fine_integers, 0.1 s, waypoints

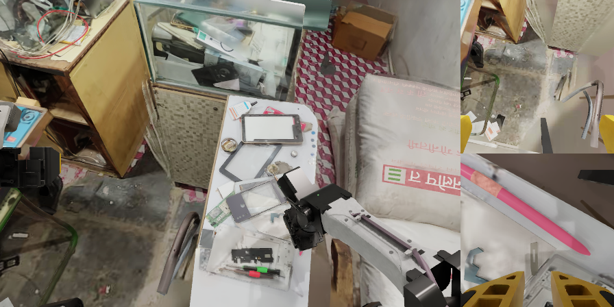R 217 -191 46, 0 0 -100, -94 -33 0, 18. L 269 352 332, 49 1 -87, 1 -100 0, 94. Camera 42 -14 839, 45 0 -89, 2 -100 2
21727,-19085,4632,25625,-18119,21,1810,26926,35219,33245,-30317,-185,-7945,9400

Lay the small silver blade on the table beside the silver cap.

21797,-19270,4501,25531,-18171,45,1758,26928,35218,33247,-30317,-184,-7948,9400
